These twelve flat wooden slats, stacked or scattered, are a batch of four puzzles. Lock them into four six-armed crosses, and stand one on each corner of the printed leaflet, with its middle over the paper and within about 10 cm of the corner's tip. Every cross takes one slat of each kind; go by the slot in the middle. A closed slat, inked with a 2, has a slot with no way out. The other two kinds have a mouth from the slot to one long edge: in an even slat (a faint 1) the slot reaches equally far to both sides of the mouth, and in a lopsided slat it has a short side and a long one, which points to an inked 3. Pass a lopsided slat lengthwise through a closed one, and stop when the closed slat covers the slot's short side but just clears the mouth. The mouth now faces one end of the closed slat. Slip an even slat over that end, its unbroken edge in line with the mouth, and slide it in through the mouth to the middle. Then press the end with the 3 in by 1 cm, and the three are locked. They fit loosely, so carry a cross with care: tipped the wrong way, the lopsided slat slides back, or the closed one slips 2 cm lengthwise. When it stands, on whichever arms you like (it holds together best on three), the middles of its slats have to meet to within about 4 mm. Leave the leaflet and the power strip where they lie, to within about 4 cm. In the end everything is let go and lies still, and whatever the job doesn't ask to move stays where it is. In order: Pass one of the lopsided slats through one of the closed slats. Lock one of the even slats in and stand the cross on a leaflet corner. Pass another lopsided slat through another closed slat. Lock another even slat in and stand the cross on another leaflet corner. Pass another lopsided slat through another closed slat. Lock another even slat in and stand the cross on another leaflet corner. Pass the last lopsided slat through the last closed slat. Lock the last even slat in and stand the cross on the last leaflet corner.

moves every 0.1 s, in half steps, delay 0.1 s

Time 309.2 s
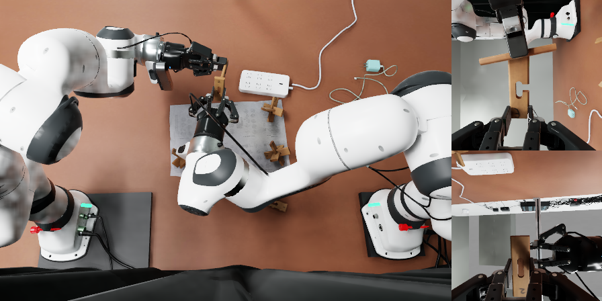C570 R497698365516519597401500516027e588622302 L502697385599500483500600501027e414617309

R510508500 L500498504
R510508500
R508508498
R508506498
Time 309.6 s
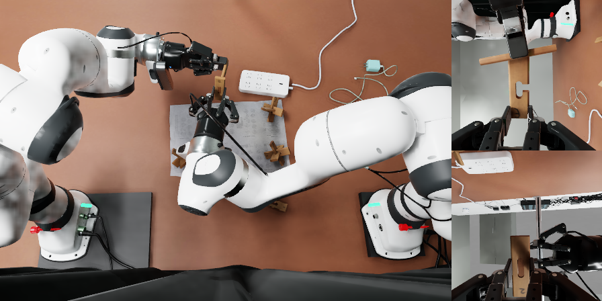C570 R497698366516517597401499517027e587622301 L502697385599500483500600502027e415618309

R508506498 L498496502
R506504498 L498496502
R506504498 L498496502
R506504498 L498496502
R506504498 L498496502
R506504498 L498496502
R506504498 L498496502
R506504498 L498496502
R506504498 L498496502
R504504498 L498496502
R504504498 L498496502
R502504498 L498496502
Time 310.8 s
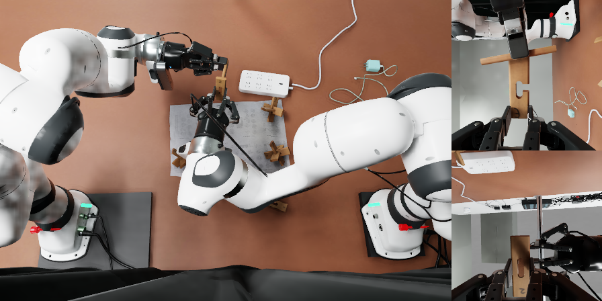C570 R498699366517517597402499518027e587622301 L502697385599500483500600502027e415618309

R502502498 L498496502
L498496502
L498496502
L498496502
R502496502504498498490 L498496502
R502488506512498498490 L498496502
R504486508514498498490 L498496500
R502486512518498496490
R498486516520498496490
R496488520520498496490
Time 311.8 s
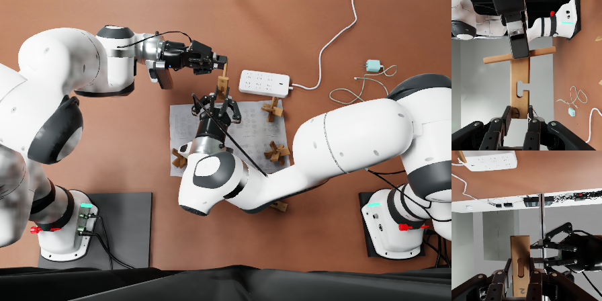C570 R499698366519514597402499519027e586623301 L502696386599500484500600502027e415618309

R497492524520498496490 L500504496
R497492530520498496490 L502504494
R495492528516498496490 L502504494
R497492532514498496490 L502504492
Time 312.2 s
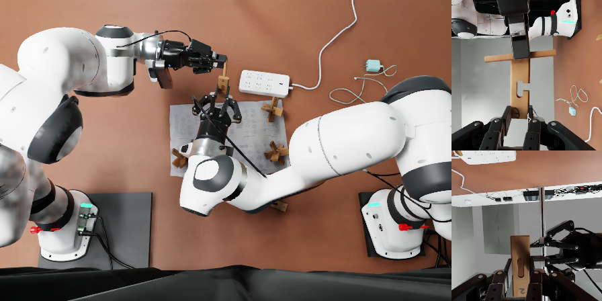C570 R500698367519509598402499519027e585624300 L501696386599500484501600502027e414617309

R497494536512498496490 L504504490
R499494538512498496490 L504504490
R499494542512498496490 L504504490
R499496544512498496490 L504504488
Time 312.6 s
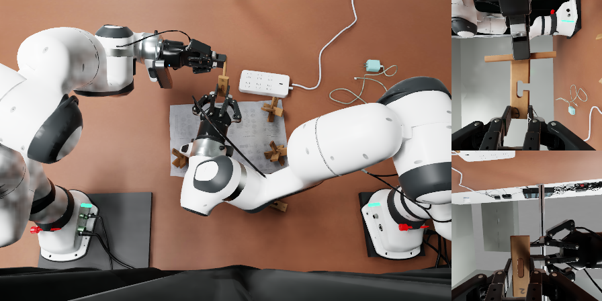C570 R499698368519506598402499519027e584625300 L501696387599500485500600502027e414617309

R501496542510498496490 L506504486
R501496540510498496490 L506504484
R501496538508498496490 L508502484
R501496536508498496490 L508502484
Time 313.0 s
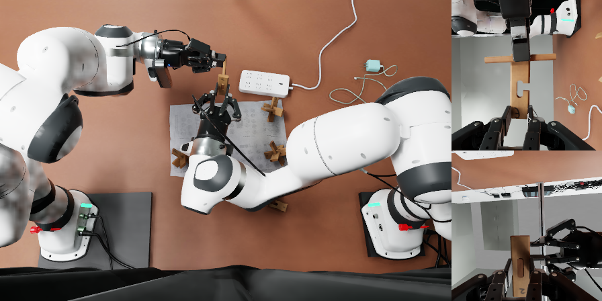C570 R499698369518505598402498519027e584625301 L501696387599500486500600502027e414617309

R501496536508498496521 L508502484
R501496534508498496521 L508502484
R501496534508498496521 L508502484
R495492526508496498512 L506510488
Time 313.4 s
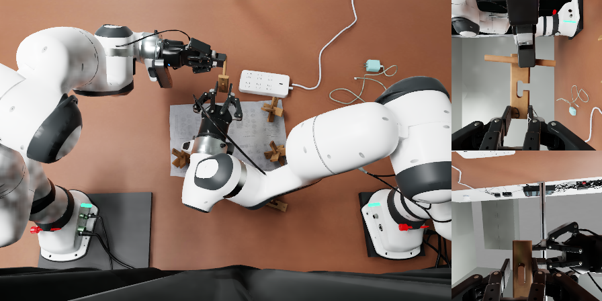C570 R501699371520504598402499520040e583625301 L501695387599499485501600500027e414617309

R482482512506494500500 L502516492
R478478501504494500500 L500520494
R482482494 L498518498
R486486494 L500514502
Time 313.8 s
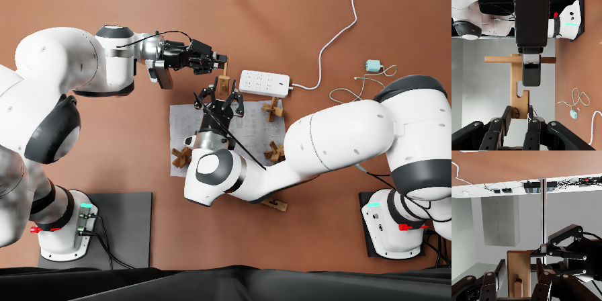C570 R501699374519501598402500519048e583626302 L502695385599498483502600499027e414617309

R490490492 L500512504
R494494494 L502510504
R498496496 L502510504
L502508504
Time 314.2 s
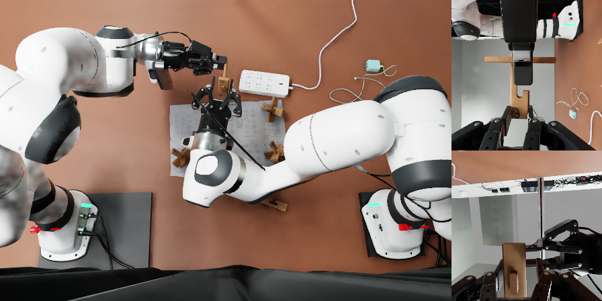C570 R499698373518500598402499518048e583626302 L501696385599499483501600500027e414617309

L502506504
L502502504
L502500504
L502498504
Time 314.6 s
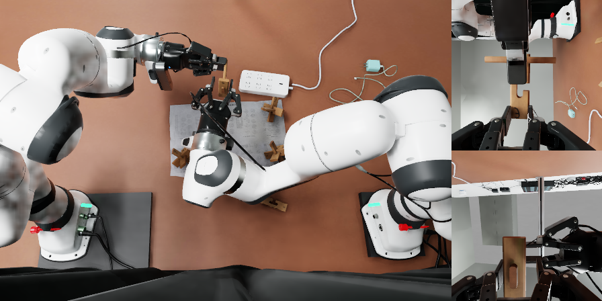C570 R499697373518500598402500518048e583626302 L501697385599500483500600501027e414618309

L502498504
L502496504
L502496504
L502496502
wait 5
R508502500504492502500
R514500498508484502500
R512500490508486502500
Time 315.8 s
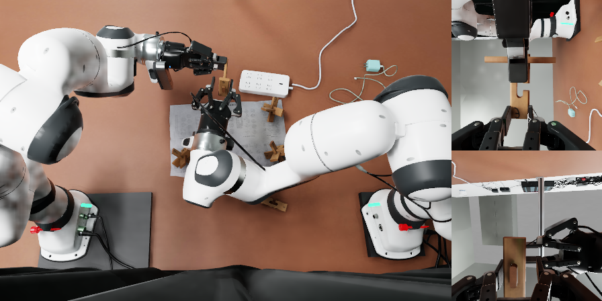C570 R500698373517500599401500517048e583625302 L502697385599500484500600502027e415618309

R508498482508488504500
R501496472506492504500
R495494466504492504500
R493494464504494504500
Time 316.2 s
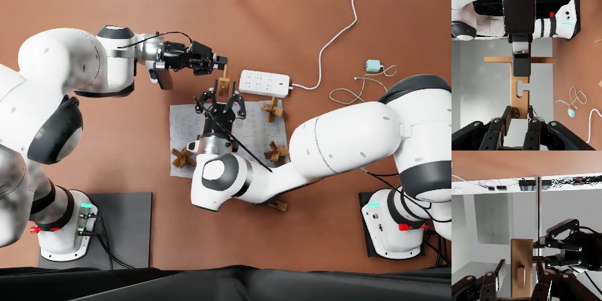C570 R501698371514499599401501514048e585624301 L502697385599500483500600502027e415618309

R497494472504496504500
R501494476504498504500
R503494478506500504500
R505494476506500504500
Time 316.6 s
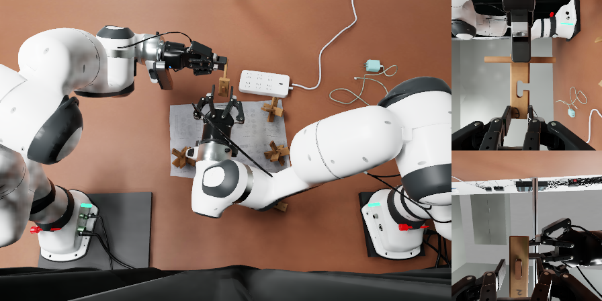C570 R499698368511499599401501511048e585624300 L502697385599500483500600502027e415618309

R507494476506502504500
R507496478504502504500
R508498480504502504500
R510498484504502504500
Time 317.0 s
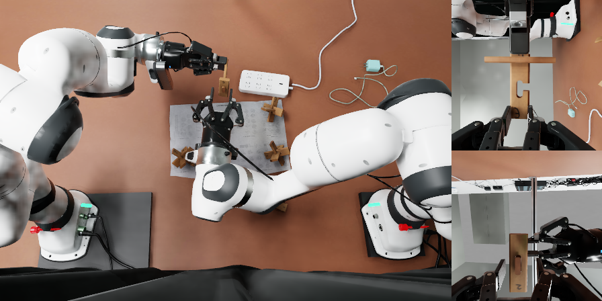C570 R499698365510499599401501510048e585624299 L502697385599500483500600501027e415618309

R512498488504504504500
R512498490504504504470
R512498490504504504470
R512498490504504504474
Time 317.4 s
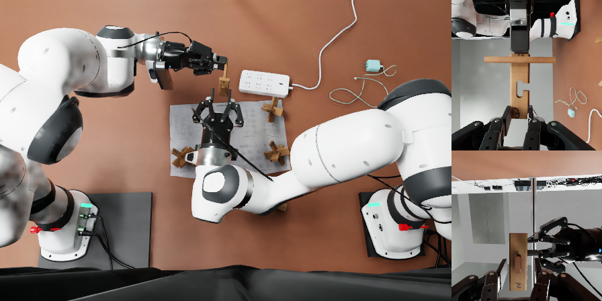C570 R499698365510498599401501510039e585624299 L502697385599500484500600501027e415618309

R510500492502502504484
R506502494502502504494
R502502498
hold
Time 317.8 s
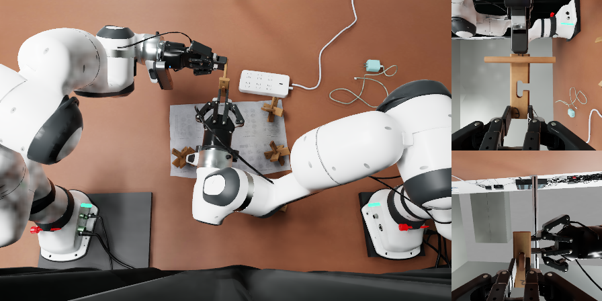C570 R500697364511497599401499511018e585624298 L502697385599500484500600501027e415618309

hold
R498504502
R498504502
hold
hold
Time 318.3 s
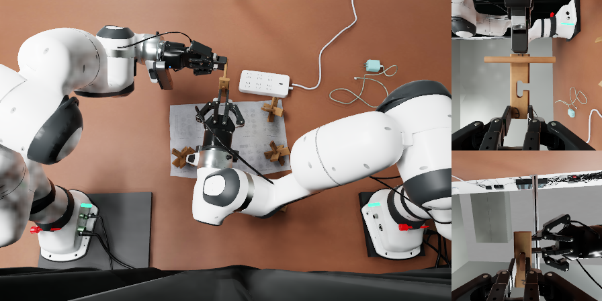C570 R500697363511497599401498511018e585624298 L502697385599500484500600501027e415617309

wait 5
R496498502
R494500504
R496500506
R498500510
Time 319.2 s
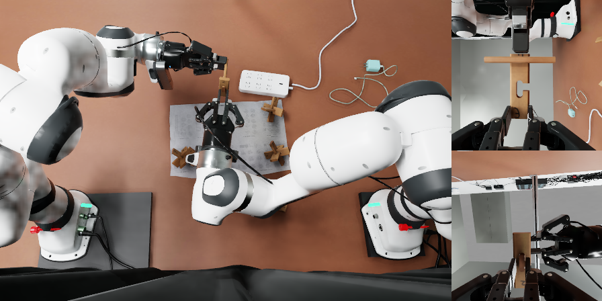C570 R500698364511497599401498511018e584624298 L502696385599500484500600501027e414617309

R500500514
R500500516
R498498520
R498500520
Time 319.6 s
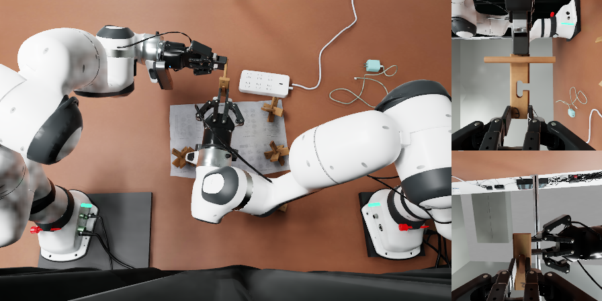C570 R500698365512497599401498512018e584624299 L502696385599500484500600501027e414617309

R497500522
R495500524
R495500524
R493500526
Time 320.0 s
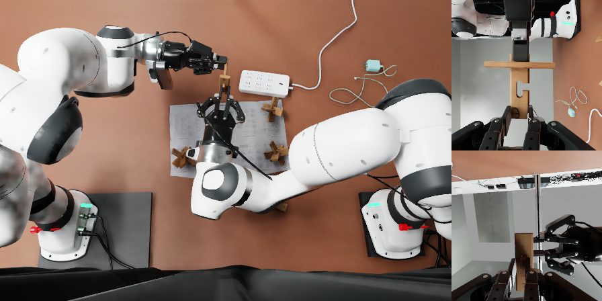C570 R501697367514497599401498514018e584624299 L502696385599500484500600501027e414617309

R491500526498494498500
R491500524500494498500
R490498520500492498500
R490498516500492498500
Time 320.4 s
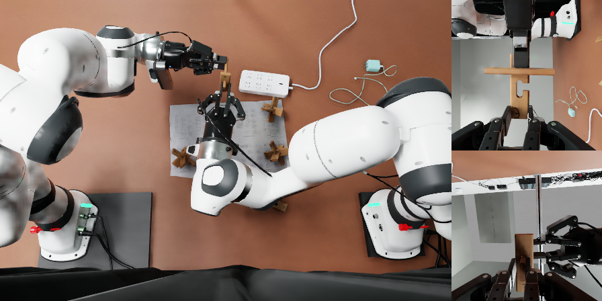C570 R502698369515497599401498515018e584624300 L502696385599500484500600501027e414617309

R488498514500492498500
R488498512500492498500
R488498510500492498500
R488498510500492498500
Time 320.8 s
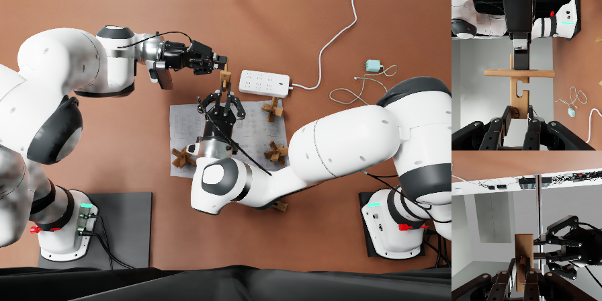C570 R502698370515497599401498515018e584624300 L502697385599500484500600501027e414617309

R490498508500492498500
R492498504500494498500
R494496500 L504498498
R496496498 L504498496
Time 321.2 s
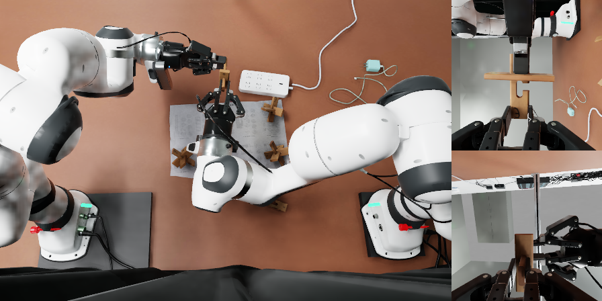C570 R501698371513497599401498513018e584624301 L501697386599500484500600501027e414617309

R496496498 L504498496
R506496498
R508496500
R508498500
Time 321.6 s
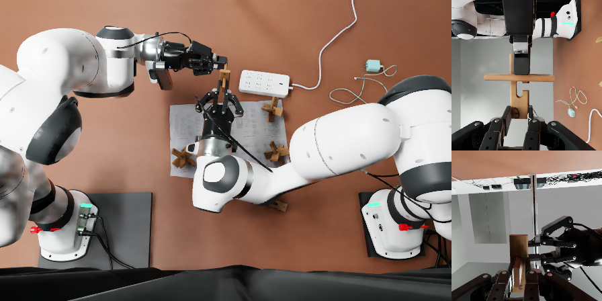C570 R499698371511497599401498511018e585624301 L502696385599500484500600501027e414617308

R506498500
R506500500
R506502500
R504502500
R504502500
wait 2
R502500492
R504502484
R501502468500502500526
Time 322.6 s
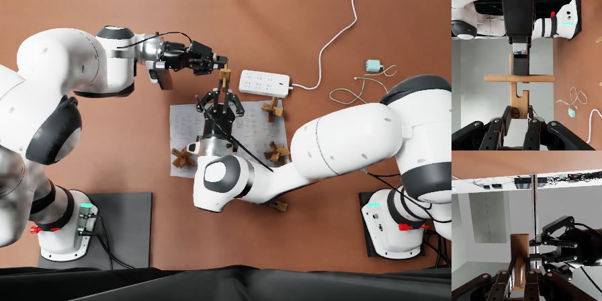C570 R500697371511497599401499511018e585624300 L502696385599500484500600501027e414617308

R499502450500502500526
R498502430500502500522
R496504418500502500513
R490516410
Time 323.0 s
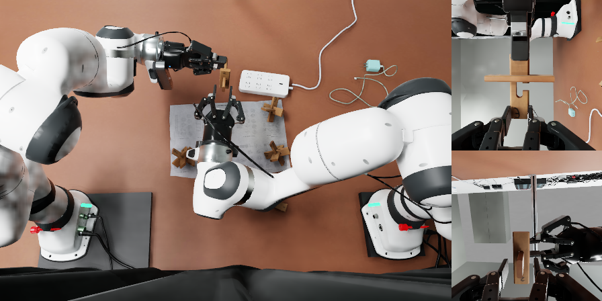C570 R499697366510497599401499510042e585624299 L501696385599500484500600501027e414617309

R484530408
R480538418
R474550421500506502500
R470558423500508502500
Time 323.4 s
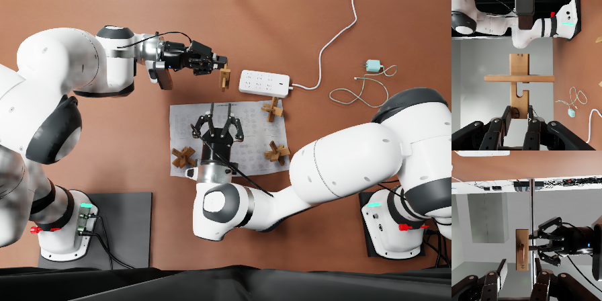C570 R498700353508498600400500508044e583625295 L501696385599500484500600501027e414617309

R466564421500508504500
R473552439502508504500
R472556437492508498500
R472560435482510490500
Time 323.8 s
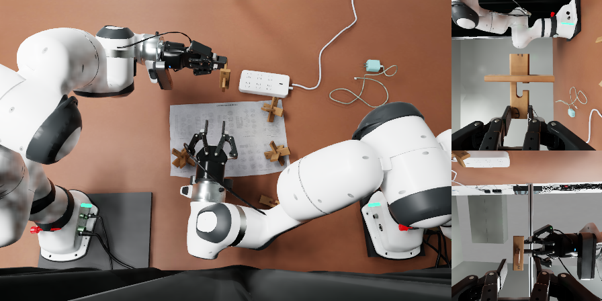C570 R494707343508498600400502508044e578631291 L501696385599500484500600501027e414617309

R472558433478510487500
R468562427470510481500
R466568423463508477500
R471556443470506481500
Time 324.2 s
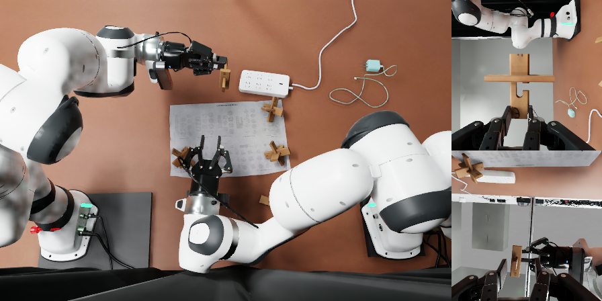C570 R491714334511508599401510510044e575635290 L501697385599500484500600501027e414617309

R471558445467504479500
R469564445463504475500
R469570439457502473500
R468574435453500471500
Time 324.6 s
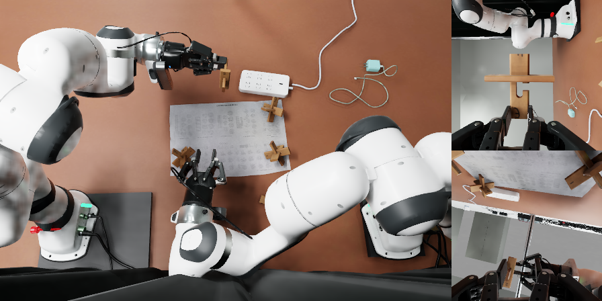C570 R488720326513522597403523507044e573637289 L501697385599500484500600501027e414617309

R472574437451498471500
R477574439449496471500
R483572440449494471500
R489572442449494471500
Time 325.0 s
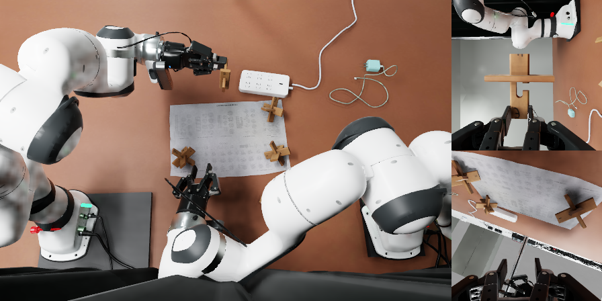C570 R485728317514541590408538497044e572638290 L501697385599500484500600501027e414617309

R497570442449492471500
R503570442449490473500
R515568446449486475500e501498548
R525564449449484475500e509490554
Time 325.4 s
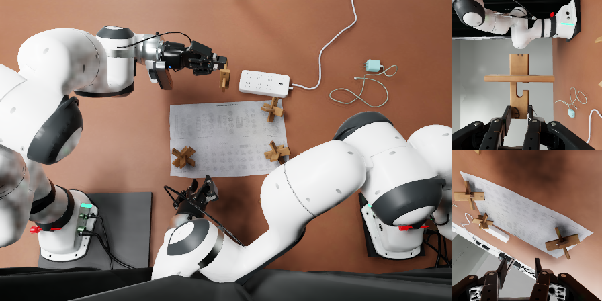C570 R485736309516559579414548481044e572638293 L501697385599500484500600501027e414617309

R541560457449482477500
R553552465449482477500
R565538474452480481500
R574526478452478483500
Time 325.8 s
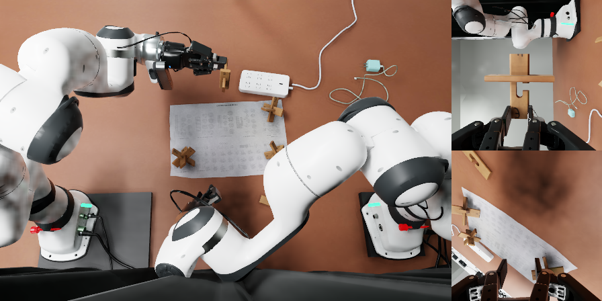C570 R489745303517575564423551462044e574636301 L501697385599500484500600501027e414617309

R580518486452476485500
R586512490452474485500
R590508496454474487500
R592504500454472489500
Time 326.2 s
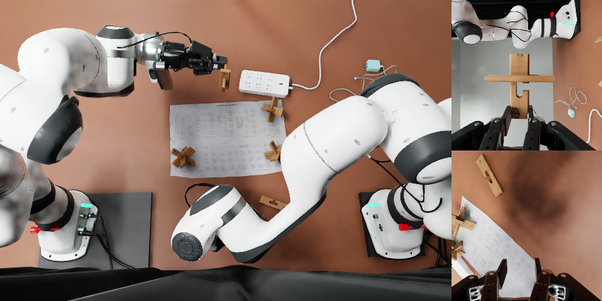C570 R498749301518587546433544441044e582628309 L501697385599500484500600501027e414617309

R594504502454472493500
R594502502454470495500
R598504504454470497500
R598506504456470499500
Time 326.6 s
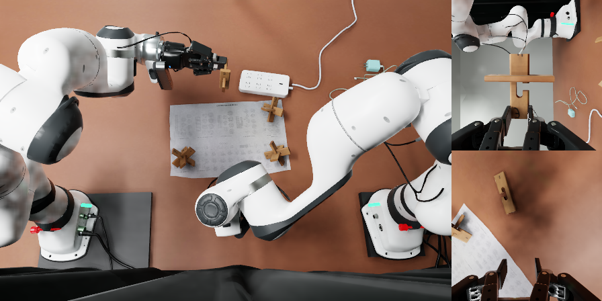C570 R510751301517595525445530422044e594620314 L501697385599500484500600501027e414617309

R600510504458472501500
R598514504460472503500
R576510502470478505500
R560522503480482504500
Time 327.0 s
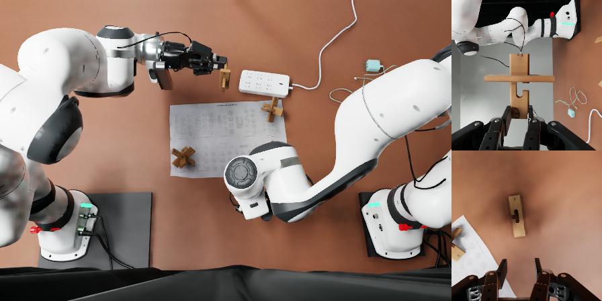C570 R525754302516599505457512410044e605614316 L501697385599500484500600501027e414617309

R544528499484486506500
R534532493486490506500
R526528491486492504500
R512518492488494504500e505508530
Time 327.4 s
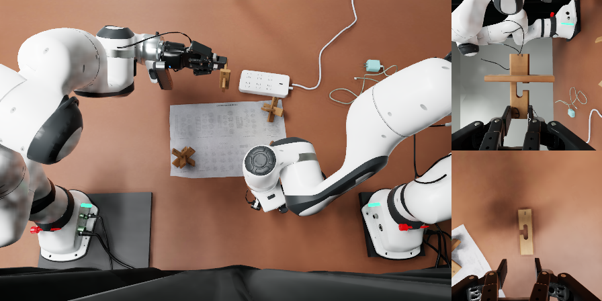C570 R534759304515599499464505407044e609612316 L501697385599500484500600501027e414617309

R498516490492496504500e497514538
R488516488492498504500
R482518486494498504500
R480520486494502504500
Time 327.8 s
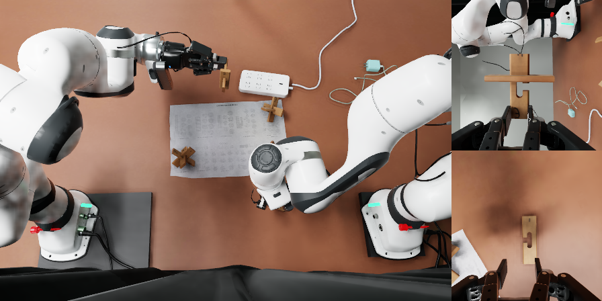C570 R537762304515599497466503406044e610613318 L501697385599500484500600501027e414617309

R480522488496502504500
R480522490496502504500
R478522491
R478516491
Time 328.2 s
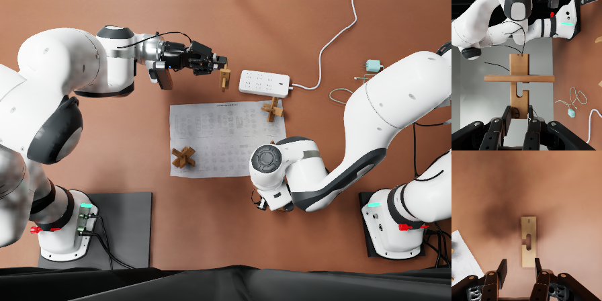C570 R538765304515599496467502406044e608614321 L501697385599500484500600501027e414617309

R476510491
R476506491
R474502493
R474502493
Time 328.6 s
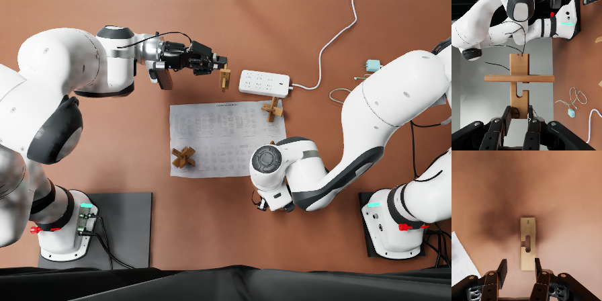C570 R538766303515599496467501406044e607615323 L501697385599500484500600501027e414617309

R474502495
R478502495
R484502496
R492502498
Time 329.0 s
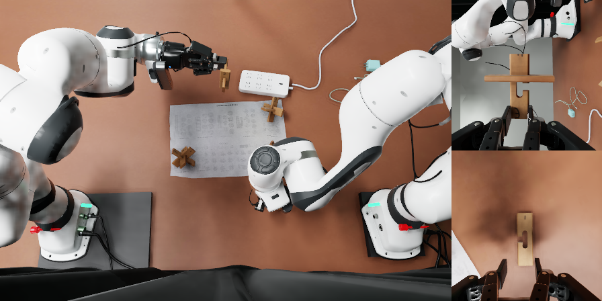C570 R535766303513599496466500406044e607616323 L501697385599500484500600501027e414617309

hold
hold
hold
hold
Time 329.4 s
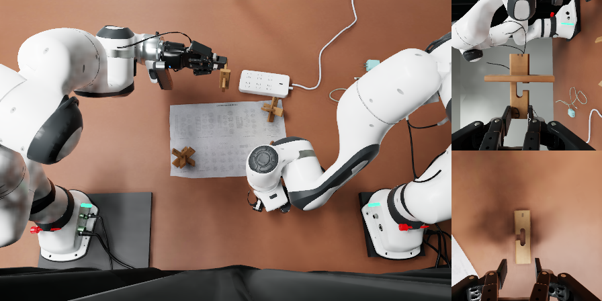C570 R534767302513599495465499406044e606617325 L501697385599500484500600501027e414617309

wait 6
R502510498
R504520496
R504524492
R502528490
R502528490
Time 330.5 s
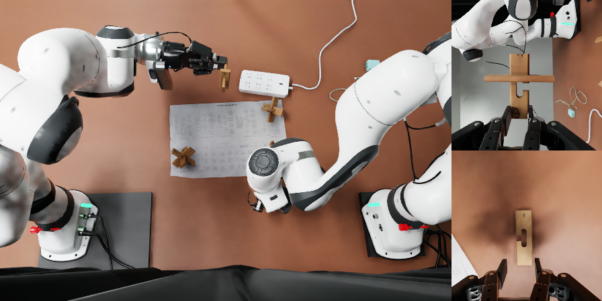C570 R535768303513599497466501406044e605617325 L501697385599500484500600501027e414617309

R500528492
R498528494
R498526494
R496524494
